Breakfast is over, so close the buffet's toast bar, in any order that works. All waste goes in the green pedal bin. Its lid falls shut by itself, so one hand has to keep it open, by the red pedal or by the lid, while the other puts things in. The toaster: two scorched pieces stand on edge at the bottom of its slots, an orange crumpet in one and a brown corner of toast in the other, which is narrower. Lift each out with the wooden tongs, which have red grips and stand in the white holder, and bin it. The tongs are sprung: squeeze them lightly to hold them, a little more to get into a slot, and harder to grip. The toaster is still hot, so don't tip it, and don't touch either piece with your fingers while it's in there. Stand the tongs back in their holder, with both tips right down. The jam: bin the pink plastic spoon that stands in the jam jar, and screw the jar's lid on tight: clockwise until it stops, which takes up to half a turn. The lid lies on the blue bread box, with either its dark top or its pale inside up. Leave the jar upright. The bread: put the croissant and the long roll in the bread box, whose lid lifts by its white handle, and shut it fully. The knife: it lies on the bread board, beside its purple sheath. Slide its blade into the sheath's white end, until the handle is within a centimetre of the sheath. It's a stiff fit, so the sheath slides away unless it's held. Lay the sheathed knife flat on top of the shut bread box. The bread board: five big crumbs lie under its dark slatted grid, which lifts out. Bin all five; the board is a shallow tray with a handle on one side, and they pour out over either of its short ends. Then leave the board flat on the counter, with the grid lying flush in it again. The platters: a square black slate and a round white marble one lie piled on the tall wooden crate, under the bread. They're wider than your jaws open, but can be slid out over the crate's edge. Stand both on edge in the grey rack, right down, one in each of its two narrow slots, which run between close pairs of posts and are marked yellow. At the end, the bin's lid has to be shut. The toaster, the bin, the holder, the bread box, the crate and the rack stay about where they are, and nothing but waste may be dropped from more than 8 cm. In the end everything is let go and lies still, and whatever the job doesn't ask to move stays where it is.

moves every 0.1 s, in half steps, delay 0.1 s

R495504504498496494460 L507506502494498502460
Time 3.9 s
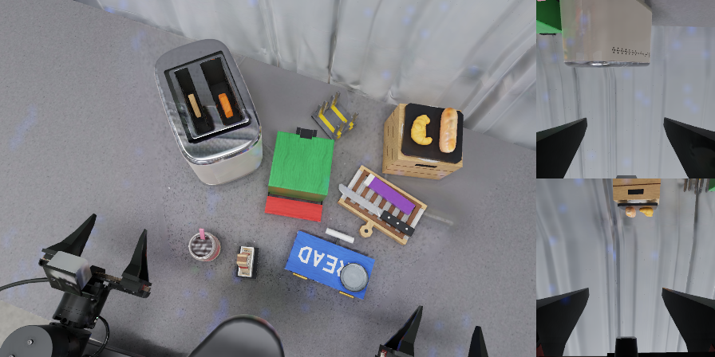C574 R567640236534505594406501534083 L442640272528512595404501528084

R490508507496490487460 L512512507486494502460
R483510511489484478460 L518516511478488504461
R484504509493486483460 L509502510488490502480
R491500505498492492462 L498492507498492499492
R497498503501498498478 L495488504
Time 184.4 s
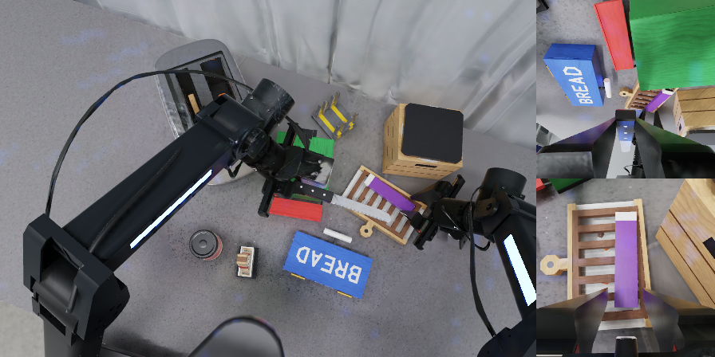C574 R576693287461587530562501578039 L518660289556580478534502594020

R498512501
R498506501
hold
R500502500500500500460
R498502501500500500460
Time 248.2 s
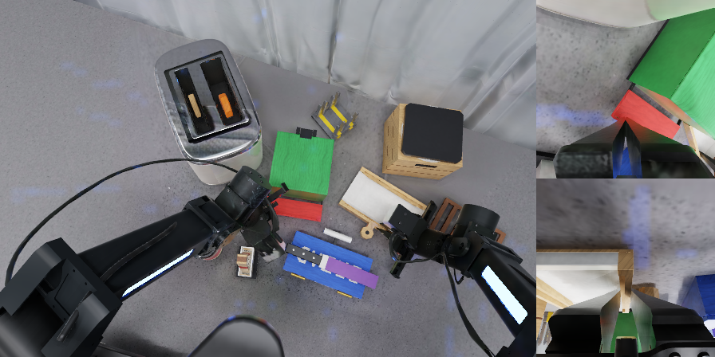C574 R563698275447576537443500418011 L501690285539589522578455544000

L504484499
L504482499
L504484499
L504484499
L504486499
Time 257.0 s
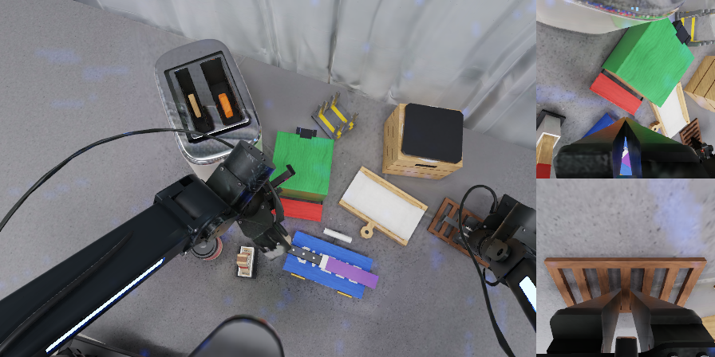C574 R612700272522593531417501556009 L502662285539590521578456544000

R482440501
R468430505501500498491
R442444509501500496491
R429464508
R431476508501502498491
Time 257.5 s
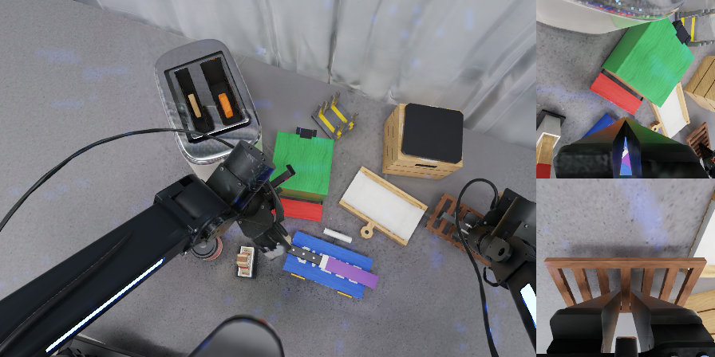C574 R604688273523592531417502556009 L502662285539590521578456544000

R435482513503502495491
R435486521505502494491
R435488526505502494491
R437490527505504494491
R438492529505504494491
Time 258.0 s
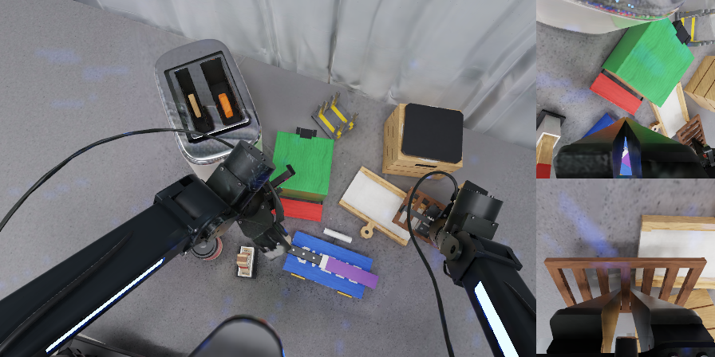C574 R587687276525591532416504555009 L502662285539590521578456544000

R438494531505504494491
R448502530503504495491
R460508527
R469510522503504497491
R477506519
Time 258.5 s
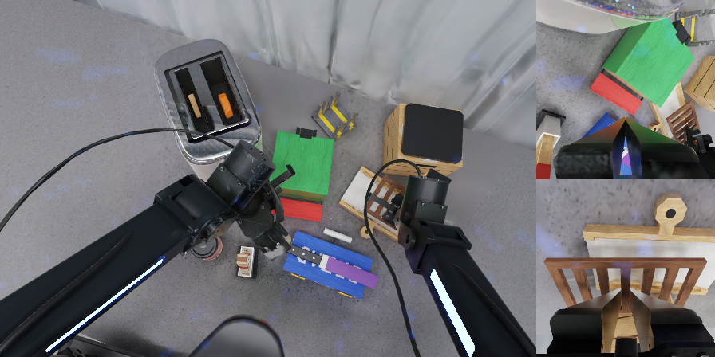C574 R573689282528590533417505555009 L502662285539590521578456544000

R482502518503502497491
R491498513
R493500511
R493500512
R491502513501502496491
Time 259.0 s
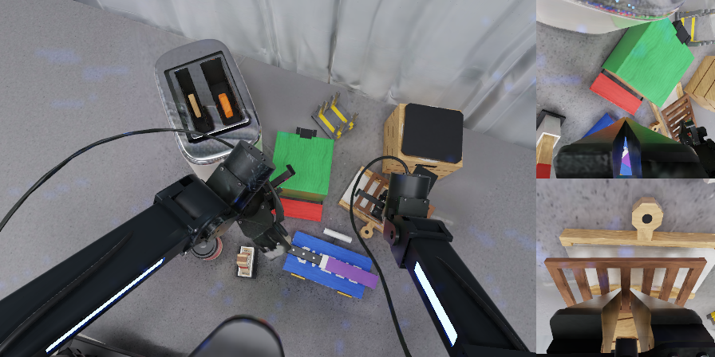C574 R569691285528590534417505556009 L502662285539590521578456544000

R491502511
R493502511
R495500510
R498498507
R501496504
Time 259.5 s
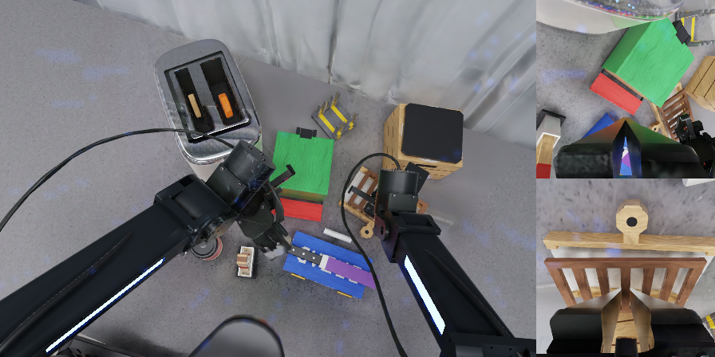C574 R567692287529590533417506556009 L502662285539590521578456544000

R501494504
R503494503
R503494503
R504494505
R503494503
R503494503
R503494503
R503494503
R503494503
R503494503
R502494501
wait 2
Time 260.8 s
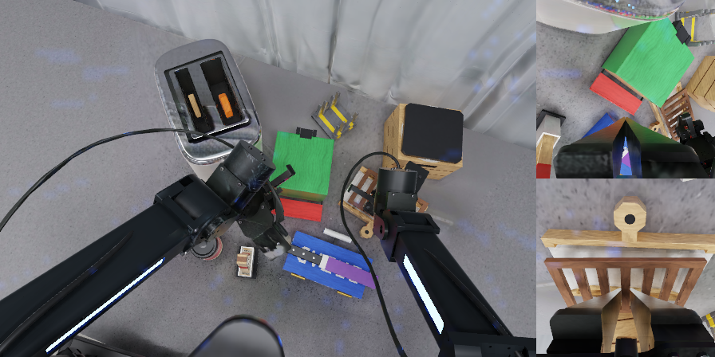C574 R567692287530589534418507556009 L502662285539590521578456544000

hold
R500504500
R498510499502500501491
R499516498
R498520501
R496512501
R492506500
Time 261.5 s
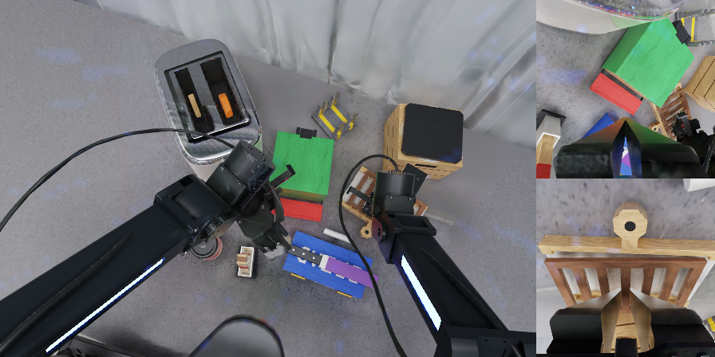C574 R567694287530589534418506556009 L502662285539590521578456544000

R490502501
R490500501
R491502498
R491502497
R491504498497500505491
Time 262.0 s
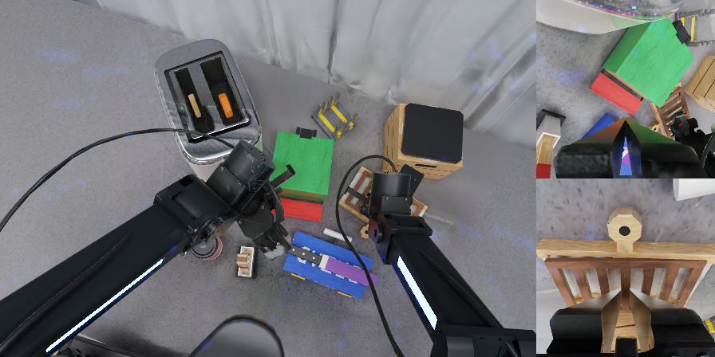C574 R565695287531589534418506557009 L502662285539590521578456544000

R494506500497500509491
R496510499495498512491
R498512499496498514491
R496512499495498512491
R496512499495498512491
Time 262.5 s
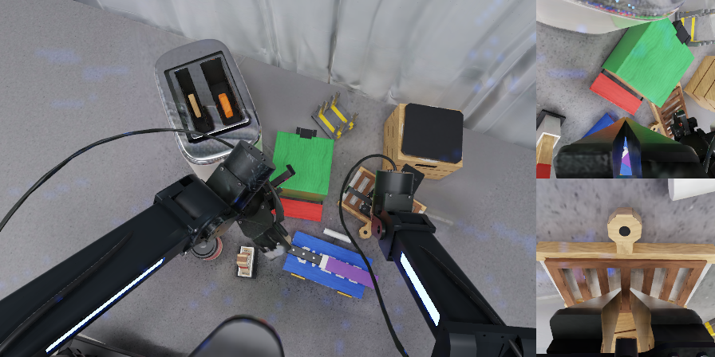C574 R565696287526591532418503557009 L502662285539590521578456544000

R496508499496498507491
R498506499
R498504499499498502514
R498504499499498502510
R496504499499498502507
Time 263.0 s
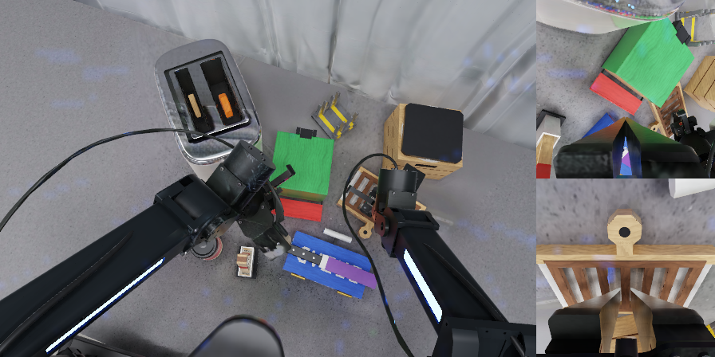C574 R565696287523592531418501557015 L502662285539590521578456544000

R498504499
R498504499
R498504499
R498504499
R498504499
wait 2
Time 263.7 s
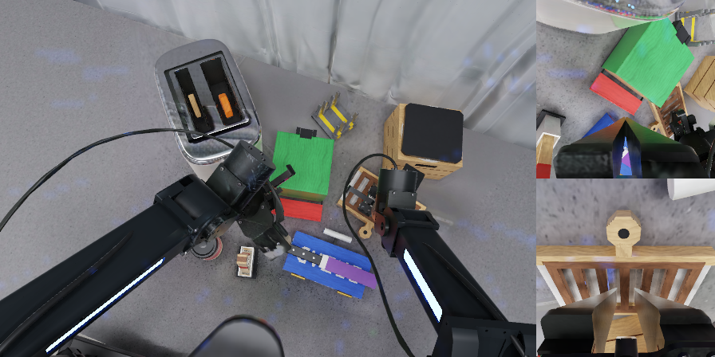C574 R564697287522593531418501557019 L502662285539590521578456544000

hold
hold
R500484500 L486496494494496495540
R500468500 L471490488488492493540
R500456500 L454480478480484487539
R499454502 L443478469472480483519
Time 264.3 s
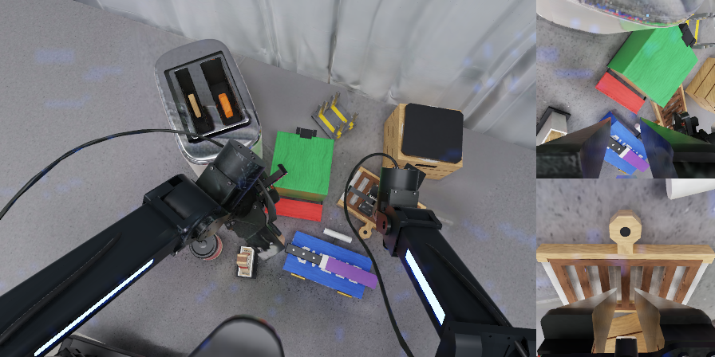C574 R564694286521593530417501556019 L498661284541589519575456549037

R500472500 L439482462466478483506
R500488500 L444486458465478481500
R500496500 L453492455465478481500
R501496502 L462494457465478481500
R499496502 L472498460465478481500
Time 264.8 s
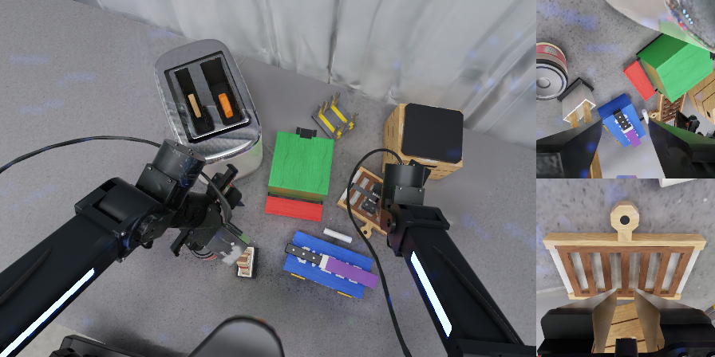C574 R564690287521593530417501556019 L485658276550587506559461571049

R499496502 L477500463467476481500
R501496502 L483502463467476481500
R501496502 L487502464467476479500
R499496502 L494504466468476478500
R499496502 L497506468469476480500
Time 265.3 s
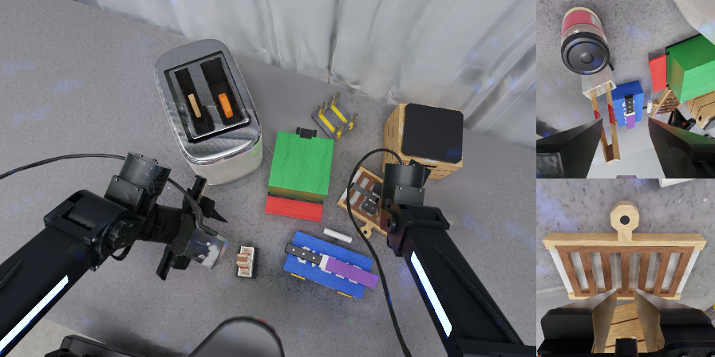C574 R564690287521593530417501556019 L479660268561579495539476589049

R501496502 L505510469469476480500
R499496502 L512514471471476479500
R499496502 L513506481481484485500
R501496502 L516502489486486488500
R500496500 L516504489488488489500
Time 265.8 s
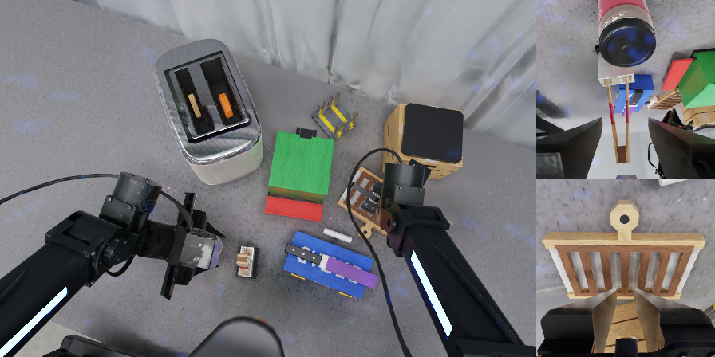C574 R564690287521593530417501556019 L480664261570570491521491597049

L515506487486490489500
L514502492489490491500
L514500492491492490500
R500496500 L512502490491494492500
L512502492491494492500
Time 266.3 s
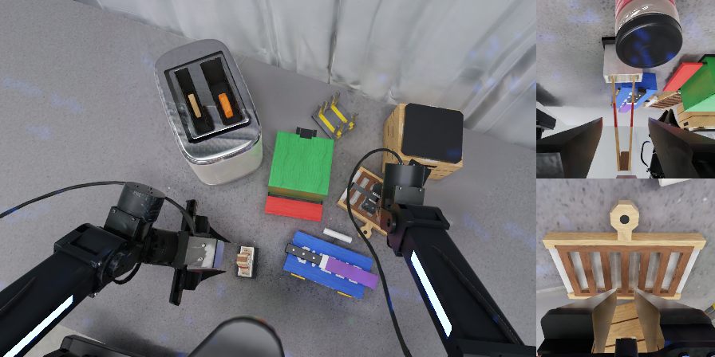C574 R564690287521593530417501556019 L482666259575566491513499599049

L512502492491494492500
L508500493494496493500
L505496496496498495500
L504494499
L504494499
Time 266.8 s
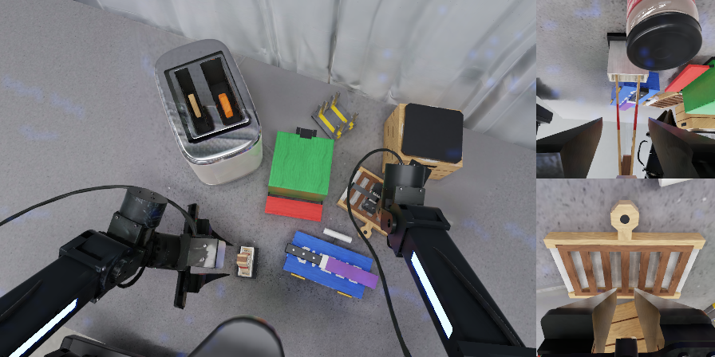C574 R564690287522593530417501556019 L483667257577564491509503600049

L504496499
L504496499
L504496499
L504496499
L501496498
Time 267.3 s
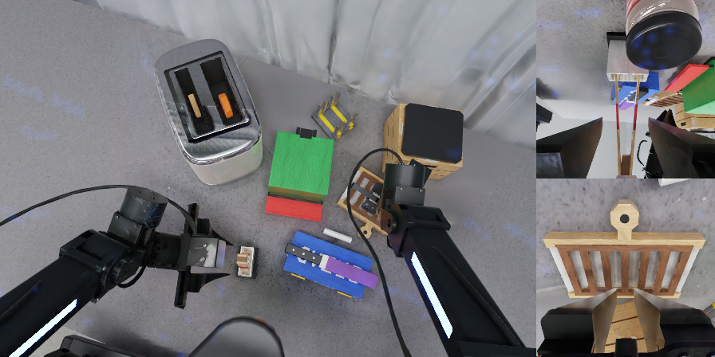C574 R564690287522593531417501556019 L483667258577563491509503600049

L502496499
hold
hold
L512506498
L525514499
L521512500
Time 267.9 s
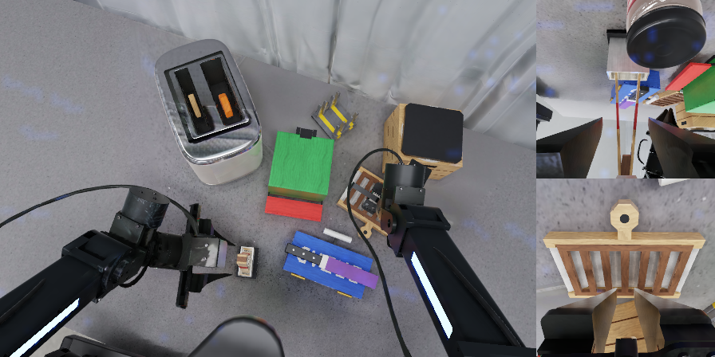C574 R564690287522593531417501556019 L485668257578562490510503599049

L516512504
L513514502
L513516502
L507510504
L507510504
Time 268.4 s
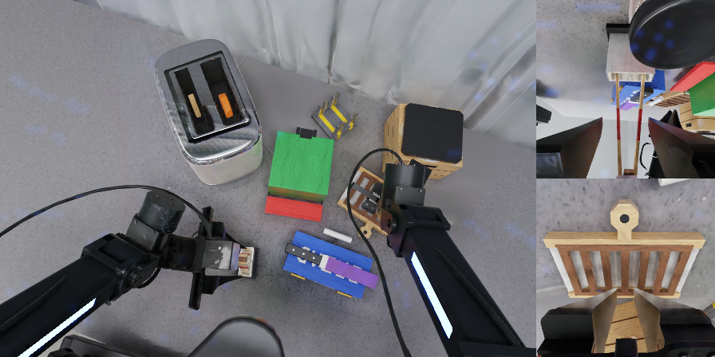C574 R564690287522593531417501556019 L489670256578562490510504599049

L509512502
L509514502
L509510503
L506506505
L501504504
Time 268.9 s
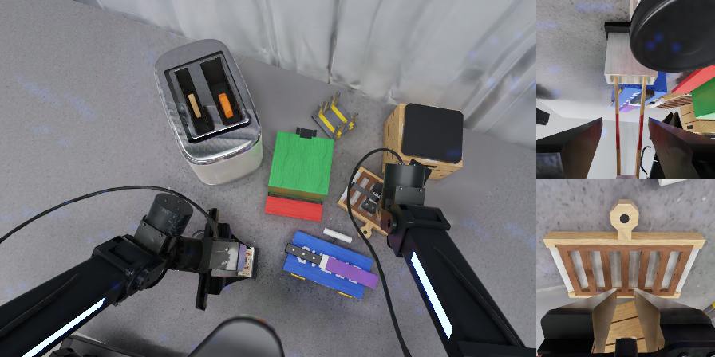C574 R564690287522593531417501556019 L492672256578562490510504599049

L497504505502498501471
L497504505502498501471
L497504503502498501484
L497502505
L497502505
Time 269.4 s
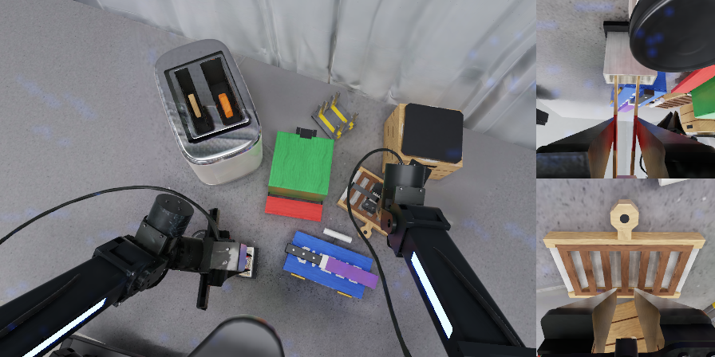C574 R564690287522593531417501556019 L492672256578562490510503599023

L497504503
L497504503
L497502503
L497502503
L497504503
L497504503
L497502503
L497504503
L497504503
L497502503
L497502503
L497504503
L497504503
L497502503
R498498499499494498481 L497482503
R495498497499486496481 L497460503
R491494497496474495493 L499440504
R488494495496464493500 L496432501
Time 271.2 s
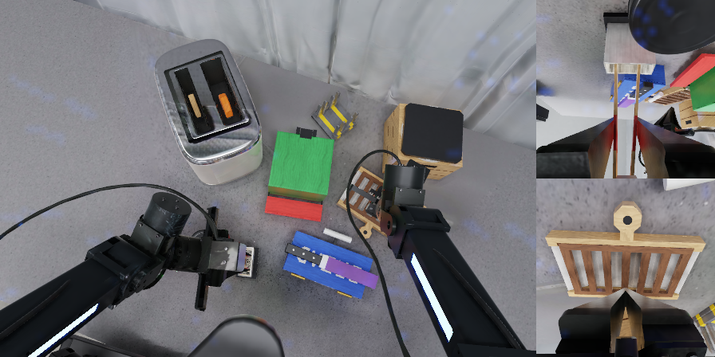C574 R564689286521593531415502552000 L492667256578561491510502599023

R486492494495460491500 L490432503497496505500
R486494494495458491500 L485432505497494505500
R486494496496460493500 L467440516495484506500
R487494498496464493500 L455446524495478504500
R489496497496470495500 L454456526495476504500
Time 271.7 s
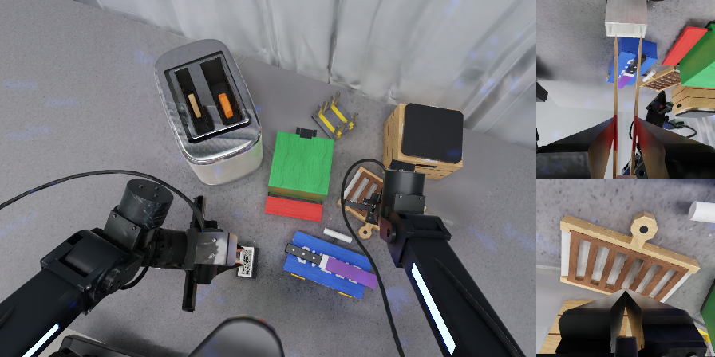C574 R562688284519592533404511525000 L489651259578562495504504600023

R487496498496470495500 L454456528495474504494
R486496496496466495500 L451454531493470504494
R487494498496472495500 L458464527495474504500
R487494498496468495500 L460466527495470504500
R486494496494464493500 L457464532493464504500
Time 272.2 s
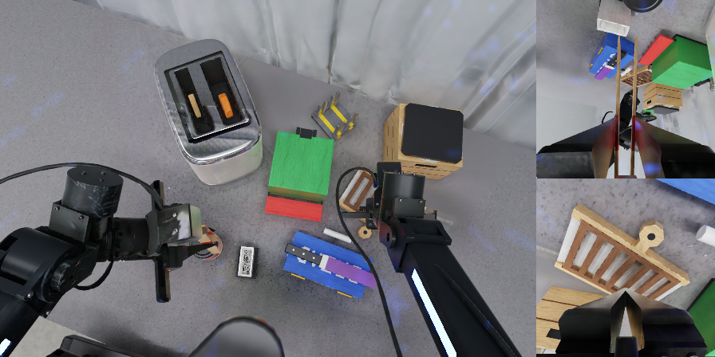C574 R561686284517592534401517502000 L479641265577563508483508598019

R483494492493458492500 L456460536493458504500
R483494491493456492500 L460466535492458502500
R481494493494456493500 L465472531492458502500
R481494493494458493500 L470476532493458504500
R481496493492458494500 L474478531493456504500
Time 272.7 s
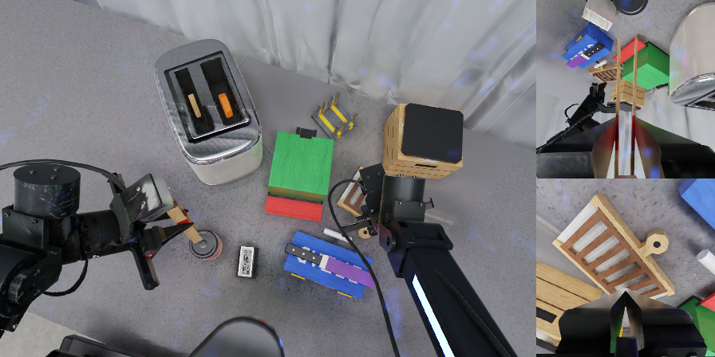C574 R559684282514593535407524472000 L470633272571565527454514588019

R481496493491456492500 L476480530493456504500
R481494493493456492500 L482480530494456502500
R480492496494456493500 L484482532497454503500
R479492494494456493500 L486482531497454503500
R479494492492456494500 L486482531499454502500
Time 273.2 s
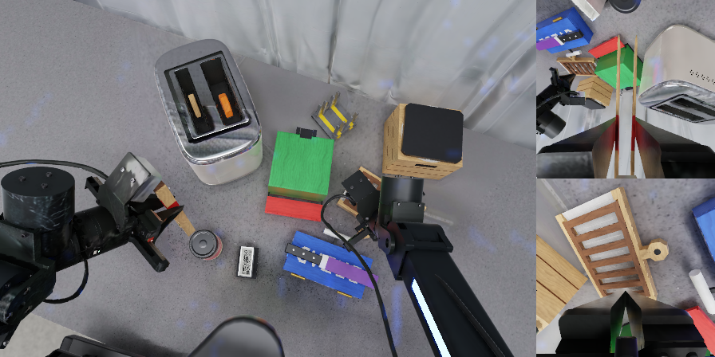C574 R557683281511594534423529443000 L467631277557570542429517568019

R479494494494456493500 L490484530501454504500
R479494494492456494500 L493484531503454503500
R480494496494456493500 L495484533506452505500
R477494494494456495500 L498486534508452506500
R477494494493456496500 L500486534510452505500
